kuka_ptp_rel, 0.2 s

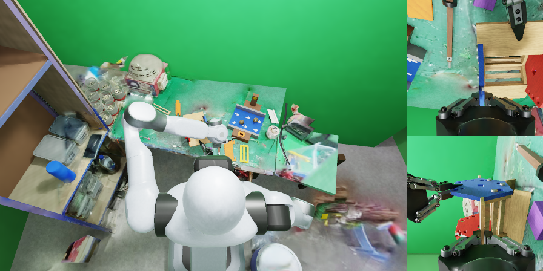R joints -54 54 -32 102 121 25 -22, 458 29 95, 85 52 0, 1 0 -100, 6. L joints -38 -79 89 -99 33 23 72, 558 -9 145, 66 14 -74, -21 98 1, 8. Camera -128 30 1247, 48 -2 -88, -2 -100 1

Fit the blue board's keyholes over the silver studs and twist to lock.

R: GRIP(0.0)
L: PTP_REL {A1 0.02, A2 -0.13, A3 0.01, A4 0.05, A5 0.15, A6 0.23, A7 0.15}
L: GRIP(21.0)
